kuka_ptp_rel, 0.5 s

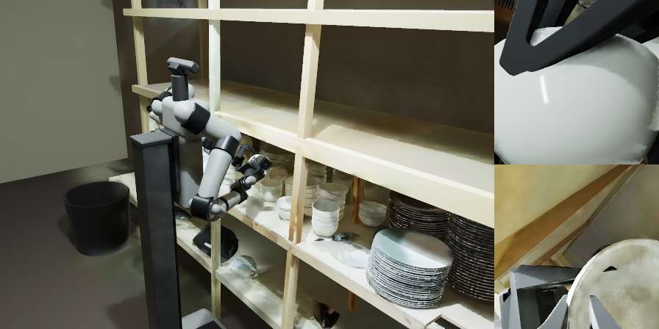R joints 37 33 -25 -132 47 -9 -31, 350 25 265, 68 63 37, 67 -33 -67, 11. L joints -19 71 -55 -121 -28 -18 6, 374 58 232, 47 -83 -29, -52 0 -85, 84. Camera -761 -1414 906, 56 75 -34, 80 -60 0

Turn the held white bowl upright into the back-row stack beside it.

R: PTP_REL {A1 0.02, A2 -0.03, A3 0.00, A4 -0.09, A5 0.38, A6 0.08, A7 0.72}
R: GRIP(0.0)
L: PTP_REL {A1 0.34, A2 0.03, A3 0.32, A4 -0.18, A5 -0.08, A6 0.21, A7 0.03}
L: GRIP(90.0)
